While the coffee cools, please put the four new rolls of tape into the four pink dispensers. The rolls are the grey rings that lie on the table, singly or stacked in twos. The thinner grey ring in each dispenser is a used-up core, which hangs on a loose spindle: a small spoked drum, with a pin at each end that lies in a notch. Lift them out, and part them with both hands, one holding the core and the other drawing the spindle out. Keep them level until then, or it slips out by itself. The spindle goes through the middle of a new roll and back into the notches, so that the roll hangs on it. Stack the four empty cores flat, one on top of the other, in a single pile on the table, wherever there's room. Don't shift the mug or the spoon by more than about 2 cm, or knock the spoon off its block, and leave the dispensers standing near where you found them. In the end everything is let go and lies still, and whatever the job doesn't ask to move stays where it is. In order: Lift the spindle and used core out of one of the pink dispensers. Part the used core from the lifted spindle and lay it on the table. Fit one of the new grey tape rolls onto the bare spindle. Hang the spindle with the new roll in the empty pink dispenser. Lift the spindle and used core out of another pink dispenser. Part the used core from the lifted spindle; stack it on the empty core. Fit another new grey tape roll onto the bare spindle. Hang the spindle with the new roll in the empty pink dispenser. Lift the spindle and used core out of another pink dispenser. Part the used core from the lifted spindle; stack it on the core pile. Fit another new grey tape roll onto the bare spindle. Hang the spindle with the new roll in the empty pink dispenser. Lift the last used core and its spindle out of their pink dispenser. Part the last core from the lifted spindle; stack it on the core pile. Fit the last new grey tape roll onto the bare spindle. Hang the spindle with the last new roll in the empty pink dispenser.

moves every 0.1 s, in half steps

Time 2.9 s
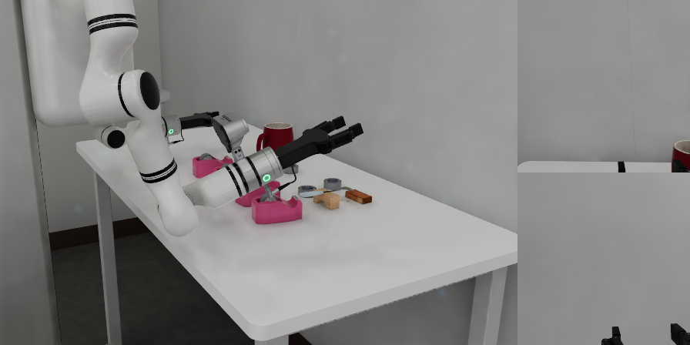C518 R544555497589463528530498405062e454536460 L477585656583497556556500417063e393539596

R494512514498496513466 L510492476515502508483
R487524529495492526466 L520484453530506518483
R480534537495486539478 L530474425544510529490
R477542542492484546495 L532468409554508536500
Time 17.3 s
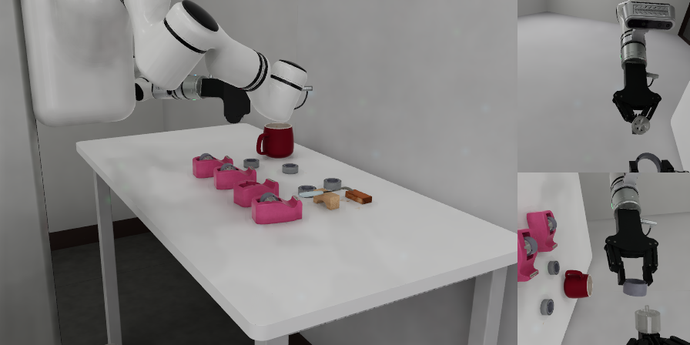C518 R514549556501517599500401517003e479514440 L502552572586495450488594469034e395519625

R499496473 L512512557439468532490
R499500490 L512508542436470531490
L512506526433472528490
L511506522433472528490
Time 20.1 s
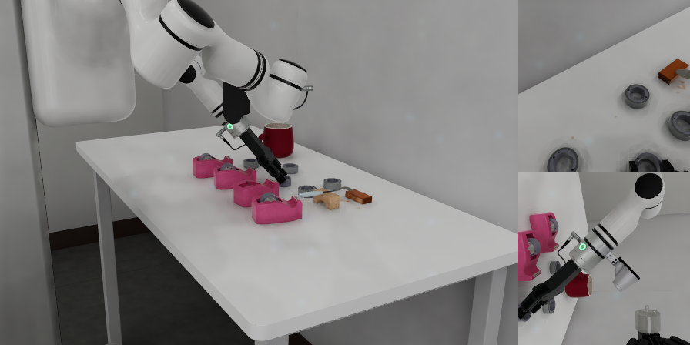C518 R514549554501517599500401517003e478513438 L517607581564576493490500401034e411536593

hold
L500500500500500500514
L500500500500500500512
L484474503500502500508e489492534
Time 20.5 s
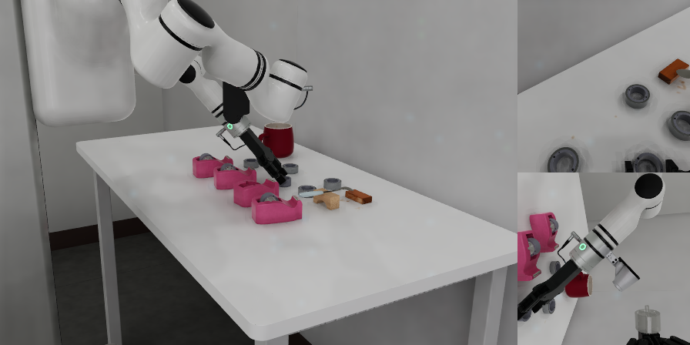C518 R514549554501517599500401517003e478513438 L517606580564576493489499401045e411536595

L468448505e477490550
L479454558
L491474598
L504488620502498501507
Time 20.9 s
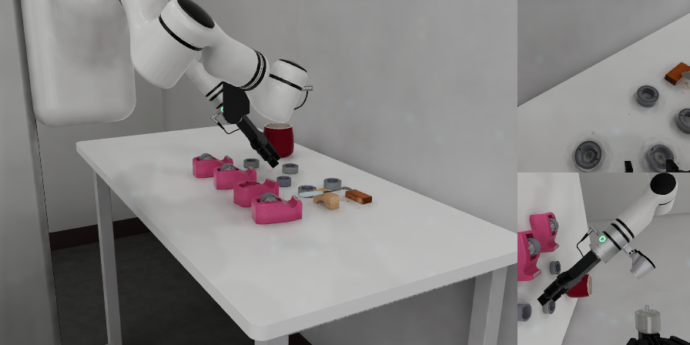C518 R514549554501517599500401517003e478513438 L513599591564577492488499401046e408532607

L515494616502500499507e513450573
L515498596502498499505e514456554
L511496574
L508498533
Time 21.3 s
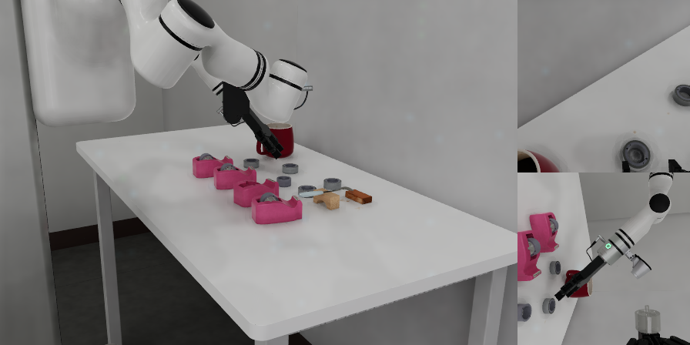C518 R514549554501517599500401517003e478513438 L516599608564577493489500401052e410525616

L503498512
hold
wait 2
L513516500
L527534499
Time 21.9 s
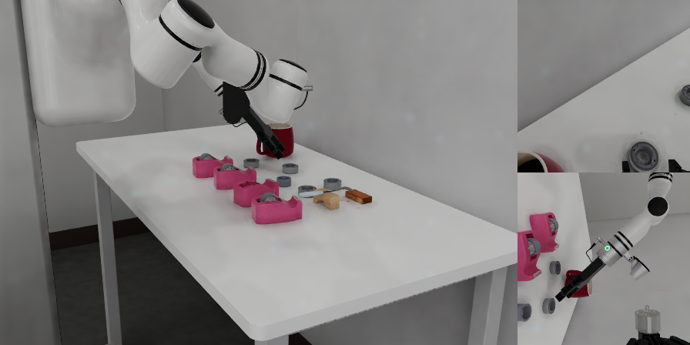C518 R514549554501517599500401517003e478513438 L517601610564577493489501401052e412524616

L529536494
L528530488
L522522491
L517520493
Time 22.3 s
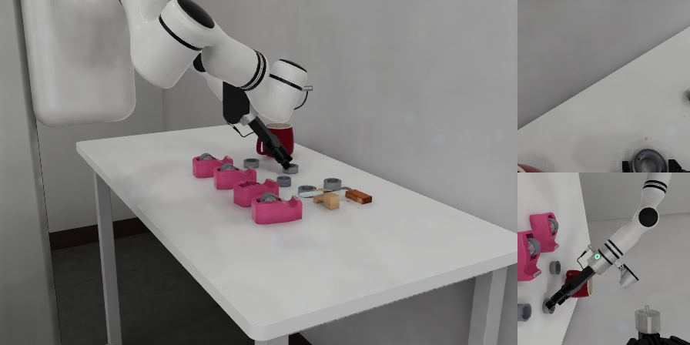C518 R514549554501517599500401517003e478513438 L522607609564577493489501401052e418524612

L513512494
L507506494
L503502495498500501460
L501502496498500501460
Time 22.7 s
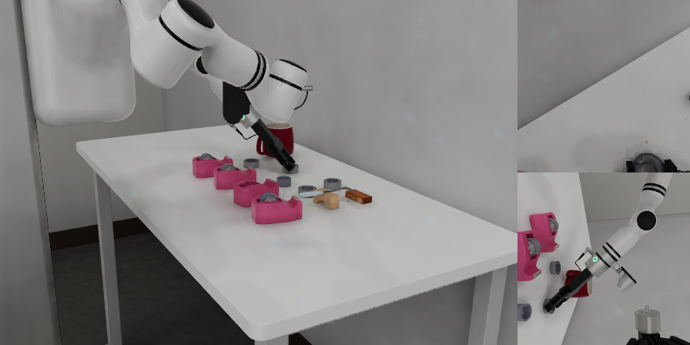C518 R514549554501517599500401517003e478513438 L524608608564577493489500401042e420524611

L499502498500500500460
L499502498500500500460
L499502498500500500460
hold
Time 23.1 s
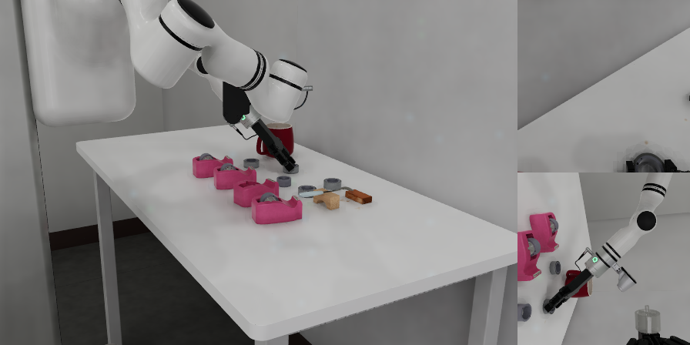C518 R514549554501517599500401517003e478513438 L524608608564577493489500401042e420524611

hold
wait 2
L499472498501502498490
L497444497503504497490
L494430487515524479490
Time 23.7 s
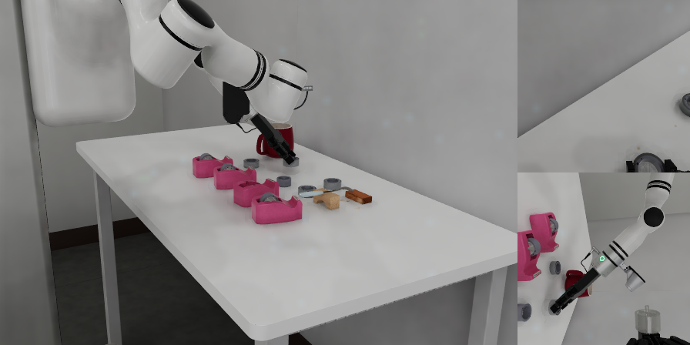C518 R514549554501517599500401517003e478513438 L524600606567574491484503401042e417523614

L485432475525540464490
L478452473522538462490
L481462478519534465490
L485466485516530468490
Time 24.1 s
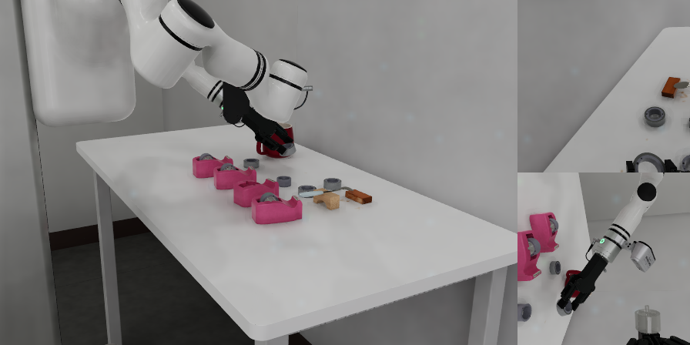C518 R514549554501517599500401517003e478513438 L520592598578559481461523411042e406522621

L491462492516528468490
L504440499524532460490
L500434471530544452490
L484442453532546451490
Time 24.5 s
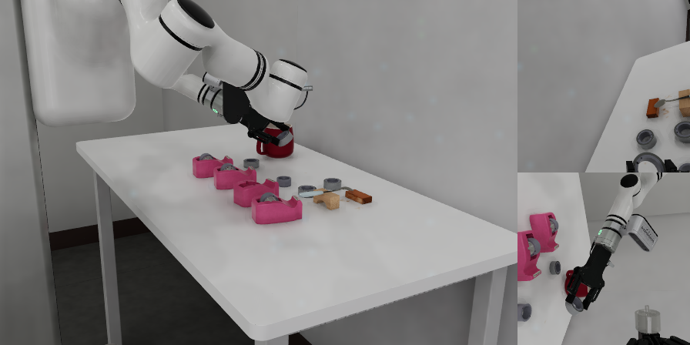C518 R514549554501517599500401517003e478513438 L517582592585539465449552432042e412510628

L479444448532544451490
L474438439531540449490
L469438436533536449490
L463430430532530447490
